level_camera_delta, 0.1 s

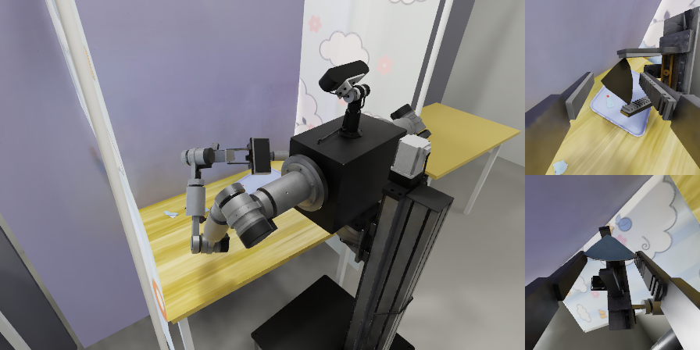R -137 688 1143, -95 -15 -28, 6 76 -65, 51. L -155 682 1141, 30 47 83, 95 -18 -24, 47. Camera 940, 0 56 83, 100 0 0

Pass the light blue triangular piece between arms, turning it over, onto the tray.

R500500500500500500492 L499498497500500500499
